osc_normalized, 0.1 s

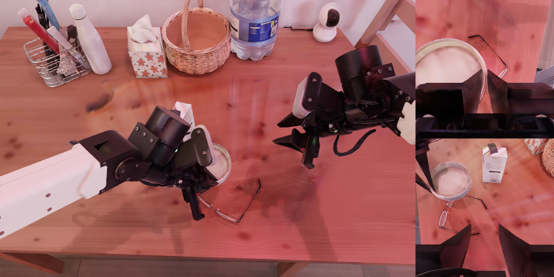R 318 -131 207, 25 61 -75, 94 -35 3, 38. L 243 6 152, 14 -60 -79, -97 -24 1, 6. Camera -2 5 713, 53 1 -85, -2 -100 -3

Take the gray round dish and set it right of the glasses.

[0.002, 0.014, -0.007, -0.003, 0.008, 0.021, 0.14, -0.002, -0.034, 0.002, 0.000, 0.003, -0.013, 1.00]
